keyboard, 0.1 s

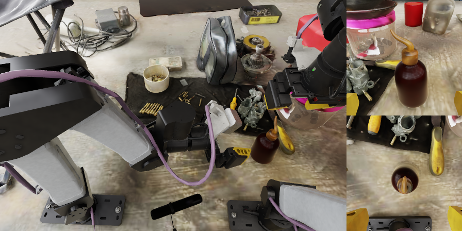R 255 319 269, 2 98 20, 100 -2 -1, 71. L 159 412 249, 97 16 18, 18 -1 -98, 87. Camera 533, -1 80 60, 100 1 0

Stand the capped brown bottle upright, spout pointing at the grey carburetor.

L> x1
